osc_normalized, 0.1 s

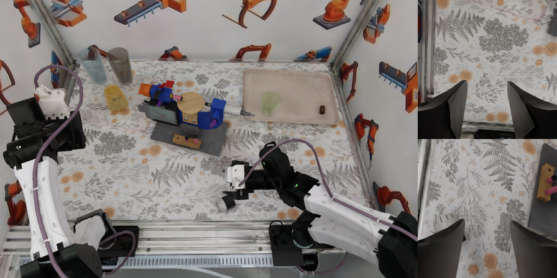R 150 -66 114, 14 89 -44, 95 1 32, 59. L 237 376 234, 71 6 -71, 9 -100 0, 51. Camera -172 7 954, 49 -2 -87, -1 -100 2

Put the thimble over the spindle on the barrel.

[-0.018, -0.011, -0.019, 0.014, 0.040, 0.041, -0.23, 0.000, 0.000, 0.000, 0.000, 0.000, 0.000, -0.10]
